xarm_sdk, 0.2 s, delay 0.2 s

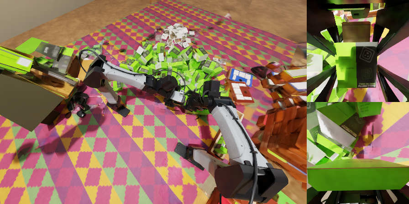R 246 -104 177, 17 58 -80, -91 -21 -35, 68. L 242 -65 166, 40 -63 -67, -91 -19 -36, 89. Camera -87 -83 711, 37 24 -90, 54 -84 0
right.set_servo_cartesian([246.4, -103.9, 176.9, -156.3, 29.2, -65.0])
right.set_gripper_position(591)
left.set_servo_cartesian([242.2, -65.1, 165.9, -151.7, -40.6, -97.5])
left.set_gripper_position(771)

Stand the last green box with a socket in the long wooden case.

right.set_servo_cartesian([244.5, -115.8, 196.0, -155.6, 29.4, -64.7])
right.set_gripper_position(569)
left.set_servo_cartesian([211.3, -15.9, 225.9, -150.9, -40.7, -98.0])
left.set_gripper_position(780)
